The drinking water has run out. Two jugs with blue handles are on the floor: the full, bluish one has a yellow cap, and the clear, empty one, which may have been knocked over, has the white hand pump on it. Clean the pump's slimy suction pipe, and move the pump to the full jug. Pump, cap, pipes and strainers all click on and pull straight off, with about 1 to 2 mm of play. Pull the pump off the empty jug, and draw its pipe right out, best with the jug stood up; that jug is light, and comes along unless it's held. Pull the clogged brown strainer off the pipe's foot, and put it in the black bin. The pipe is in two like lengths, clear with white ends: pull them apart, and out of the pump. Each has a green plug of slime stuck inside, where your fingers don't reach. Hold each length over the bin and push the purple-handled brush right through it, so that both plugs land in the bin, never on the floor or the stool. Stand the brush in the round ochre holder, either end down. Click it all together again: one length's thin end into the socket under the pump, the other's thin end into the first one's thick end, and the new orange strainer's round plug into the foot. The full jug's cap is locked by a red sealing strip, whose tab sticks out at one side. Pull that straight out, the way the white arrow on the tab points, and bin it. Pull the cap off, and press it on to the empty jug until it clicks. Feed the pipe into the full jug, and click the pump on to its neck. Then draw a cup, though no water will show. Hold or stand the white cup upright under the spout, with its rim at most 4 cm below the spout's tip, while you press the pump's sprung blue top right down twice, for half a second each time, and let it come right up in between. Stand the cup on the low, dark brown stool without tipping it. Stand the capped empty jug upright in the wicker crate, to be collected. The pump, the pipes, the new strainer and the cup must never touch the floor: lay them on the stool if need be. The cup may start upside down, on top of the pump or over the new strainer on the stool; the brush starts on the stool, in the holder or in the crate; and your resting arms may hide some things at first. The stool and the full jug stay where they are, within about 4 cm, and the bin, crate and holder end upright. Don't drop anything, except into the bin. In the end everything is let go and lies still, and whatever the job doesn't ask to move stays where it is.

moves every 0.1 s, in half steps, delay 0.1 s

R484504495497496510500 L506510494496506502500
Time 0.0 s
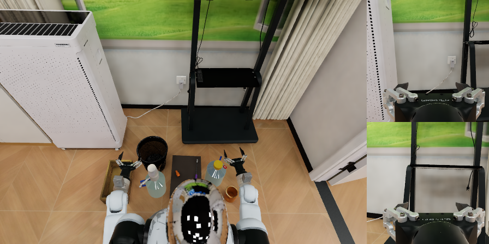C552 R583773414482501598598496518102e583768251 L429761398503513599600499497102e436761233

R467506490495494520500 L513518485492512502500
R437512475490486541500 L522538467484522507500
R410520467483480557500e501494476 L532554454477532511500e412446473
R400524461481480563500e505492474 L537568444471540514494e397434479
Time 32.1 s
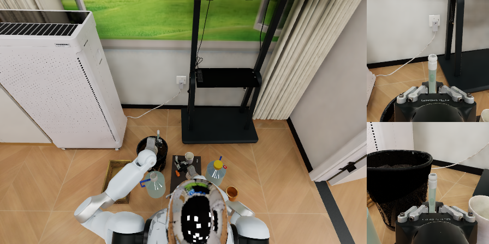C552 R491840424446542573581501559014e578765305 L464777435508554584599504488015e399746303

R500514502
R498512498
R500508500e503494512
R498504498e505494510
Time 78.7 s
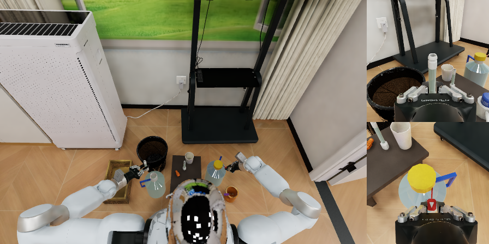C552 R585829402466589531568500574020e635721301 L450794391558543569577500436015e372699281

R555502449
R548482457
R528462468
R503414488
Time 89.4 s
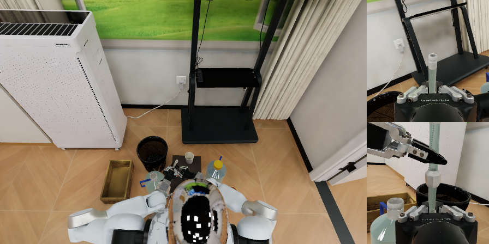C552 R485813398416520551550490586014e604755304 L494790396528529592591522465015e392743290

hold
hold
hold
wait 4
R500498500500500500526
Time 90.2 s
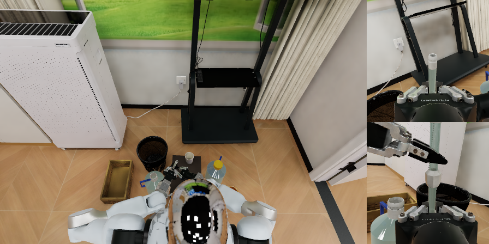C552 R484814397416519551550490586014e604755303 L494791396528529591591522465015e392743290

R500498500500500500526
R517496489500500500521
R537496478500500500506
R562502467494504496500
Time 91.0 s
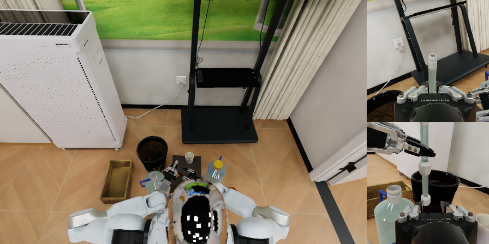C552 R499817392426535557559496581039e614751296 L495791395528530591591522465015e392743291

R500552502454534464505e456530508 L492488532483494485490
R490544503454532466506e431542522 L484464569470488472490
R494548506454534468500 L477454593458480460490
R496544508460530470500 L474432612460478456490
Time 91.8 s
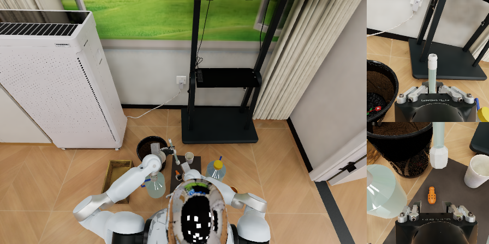C552 R500836393475587542588502548046e594755314 L490781421535564569591461490015e399744305

R502504502e506472536 L465456596466480468490
R506500504 L479474563477486477490
R510504503 L482480547487490487490e496462542
R508504500e507482518 L495492518492496494490e485466525
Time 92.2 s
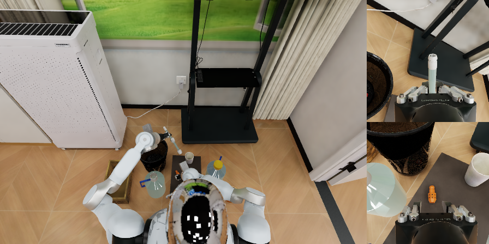C552 R500837393477589540588501547046e594751320 L486774437542570558581442511015e405743318

R506504500e507484518 L491500511
R506500504
hold
hold
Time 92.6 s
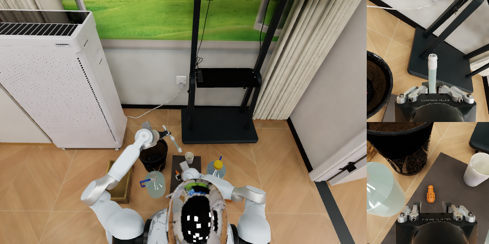C552 R500837393477589540588501548046e594750321 L485773438541571557580442514015e404739321

hold
hold
hold
hold
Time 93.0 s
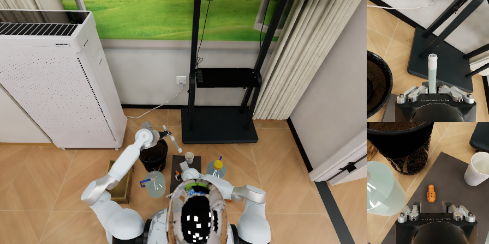C552 R500837393477589540588501548046e594750322 L485773438541571557580442514015e404739321

hold
R496520508 L498498500500498496490
R493538518 L494498500500494494490
R485558525 L492498500500496496490
R482568531e450488541 L496498500e480476503
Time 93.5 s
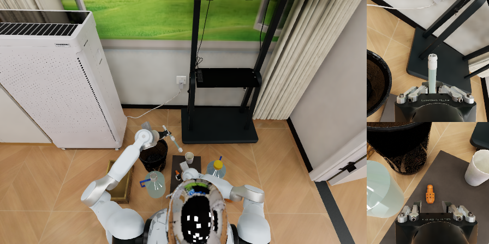C552 R500842395477589540588501547046e592750323 L485773439542570558579440515015e404739320

R487560525e458482542 L498496500e476470505
R495540524 L494500500
R495520512500500498464
R494508502500500498464
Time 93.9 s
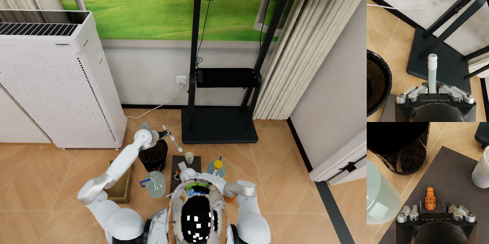C552 R498853400478589540588501547041e585748329 L484773438542570558578440515015e401736321

R494500498500500500474e497484516 Le486480505
R496498498500500500489e499480520 Le484476505
R498498498500498498489
R496498498500498500489
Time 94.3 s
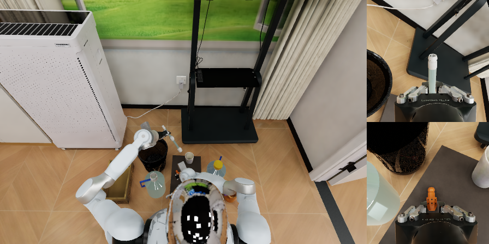C552 R498853400479589540589500547021e584746331 L484773439542570558578440515015e400734321

R494480498
R496464496
R504430508503492512490
R509408516505486526490
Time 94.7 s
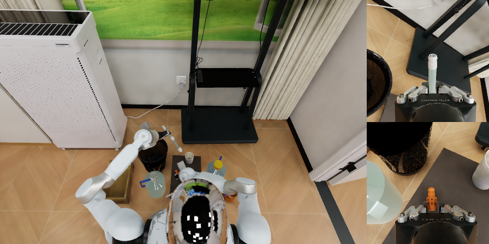C552 R496848399476589539587502549021e587744331 L484773438542570558578440515015e399733321

R525402527508478540490e612428500 Le490480505
R526406529509468552490e610428490 Le488478507
R542412532511466553490
R544416532511468553490
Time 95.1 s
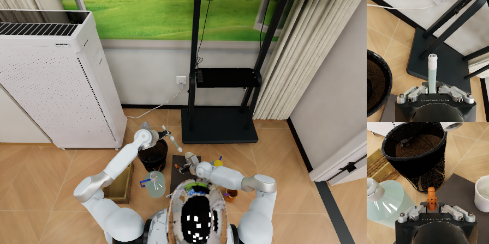C552 R497828403440572535570526566021e605734330 L484773439542570558578440515015e398731322

R544420532511470553490
R542420538509470554490
R540432538508474546490
R532444538508482538490 Le492482504
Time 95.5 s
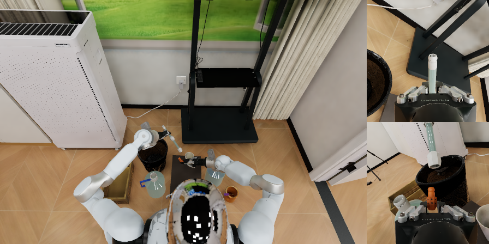C552 R503810406410539519536544582021e610731328 L484773438542570558578440515015e398731322

R517464527505488526490 Le490482505
R513482521503494516490
R509490514500498508490
R505496510
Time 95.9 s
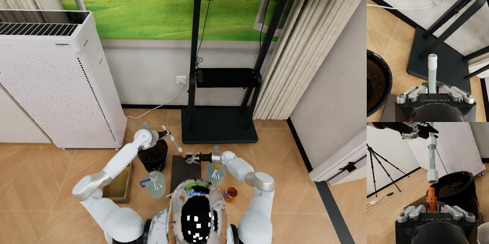C552 R506803410403522510520546586021e602734332 L484773439542570558578440515015e397729322

R500496506
R498496504
R498494504
R500494504
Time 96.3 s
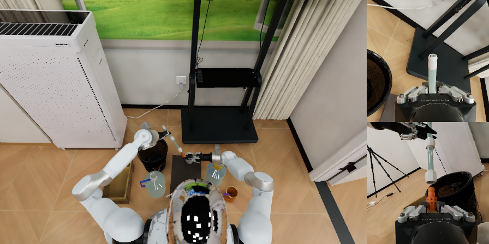C552 R506803411403522511520546586021e601734332 L484773438542570558578440515015e397729322

hold
hold
hold
hold
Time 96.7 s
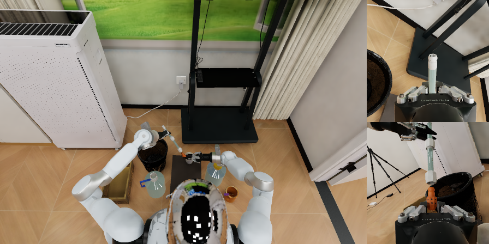C552 R506803411403522511520547586021e601734332 L484773438542570558578440515015e397728322

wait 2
R492492504502498498490
R484484509
R481478515
R479478515
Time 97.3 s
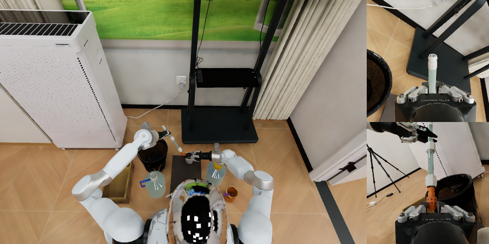C552 R505801412403522510520546587021e601733333 L484773438542570558578440515015e397728322

R479476517
R477472517
R473468521
R469462526
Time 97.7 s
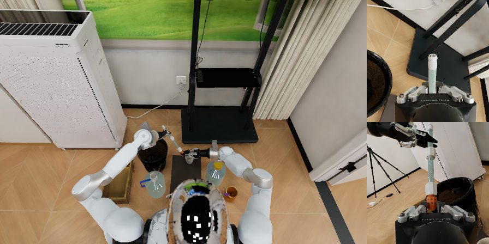C552 R501797415403523510520546587021e600731335 L484773439542570558578440516015e397728322

R471462524 L504502498
R471460524 L510506491
R477466517 L515510487
R481470513 L519514485
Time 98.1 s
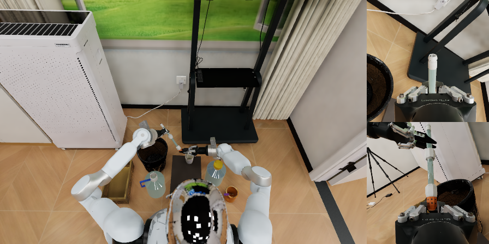C552 R499795418404525510521547586021e598730337 L481771441540569560578440516015e396728322

R492486500 L521516483496504500490
R503500490 L521516483496504500490
R511510483 L523516483496506498490
R515516481 L519514485
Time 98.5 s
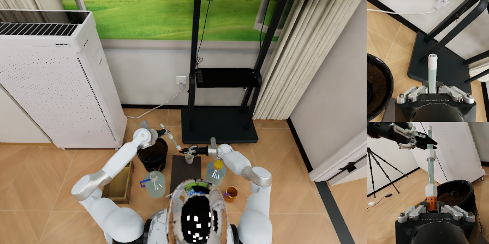C552 R500795417403524510520545587021e599730337 L482771440541569560578440516015e396728322

R507510490 L510508491
R502502496 L504502498
hold
hold
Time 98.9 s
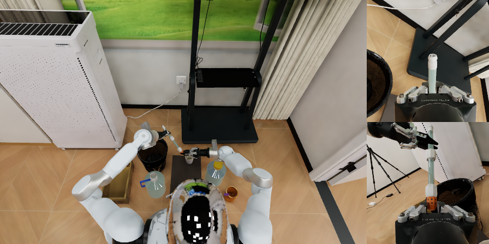C552 R501797415403523510520545587021e600731335 L484773439542570558578440516015e397728322

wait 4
R498500500500500500528
R500500500500500500528
R520496497500500500521
R540494496500500498506 L496500502
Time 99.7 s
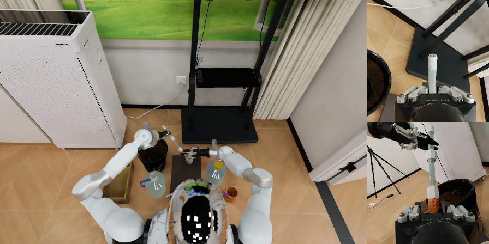C552 R501796415403522510519546587044e601731335 L485773438543570557578439515015e397728322

R569498486 L496500502
R585500477504500496500 L496500500
R563534447511502489512 Le494488502
R534568420515502483512 Le494486502
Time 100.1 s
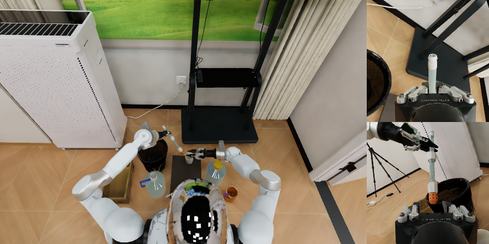C552 R514796413404524512522542588049e609729330 L485773438543570558578440516015e397728322

R508590389513500481518 L499510488508506506490
R504594386515502481513e552518427 L503520476519512509490
R506594384517502481518e544520428 L503552444533524518490
R506590386517502483513 L506572422543534526490
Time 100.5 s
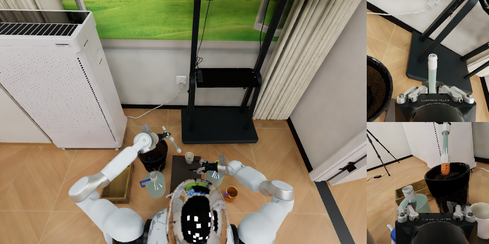C552 R517813395408535519529525592069e620730318 L484775437542564564582443503015e393727318

R504590388515502481518 L509590401546538530490
R506594386515502481513 L511586399548540530490
R504582396513500483515 L509588399548540530490
R505572410509500485509 L507590403548538530490
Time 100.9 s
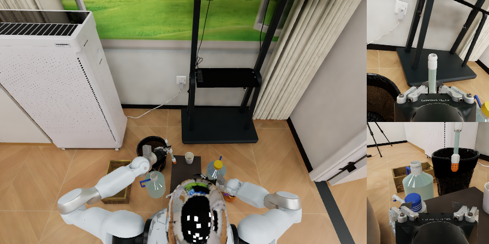C552 R519830375414544527533507594090e626732308 L484789421549547573587470461015e386727304

R505548440508500492508e504518466 L503584414539534526490
R504534456504500494500e503516472 L498576426533528522490e498516470
R507518482 L493550452523518515490e501516478
R506508492 L494536468513510509490
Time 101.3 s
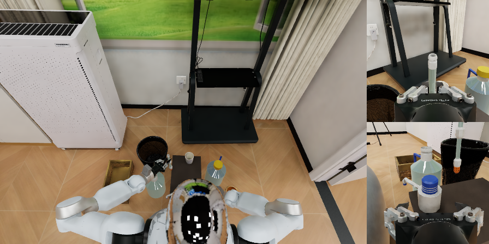C552 R519838365417547530534500594099e626735303 L485802406558534573578501437015e384728298

R506504498 L497510488508506504490
R506506498 L500508494
R506506498 L500504496
R504504498 L502502496
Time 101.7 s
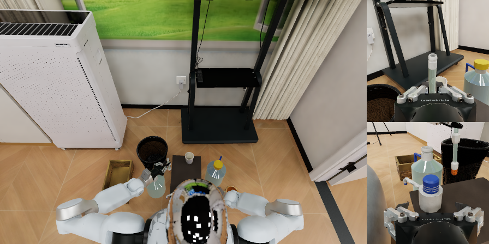C552 R519838364417547530534500594099e627735302 L485805404560532573576506435015e384729296

R504504498 L502502496
L502502496
hold
hold
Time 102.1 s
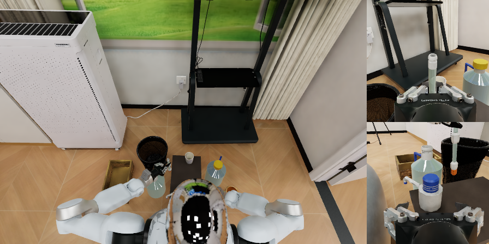C552 R519839364417548530534500594099e626735302 L485805404560533573576506435015e384729296

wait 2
R484510505
R468520510
R445528515
R435536519
